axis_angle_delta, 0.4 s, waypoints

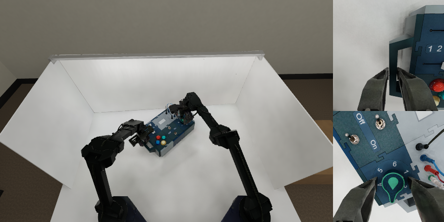R 526 -39 101, -7 17 -98, 96 26 -2, 57. L 366 209 81, 0 0 -100, 67 -74 0, 15. Camera -93 47 962, 63 2 -78, 0 -100 -3

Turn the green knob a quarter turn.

right position: -0.4 -0.2 5.3; rotation: 0.36 -0.93 -0.08 0.9; gripper: 5.8
left position: -0.4 0.0 0.1; rotation: 0.18 0.98 0.09 0.9; gripper: 2.8
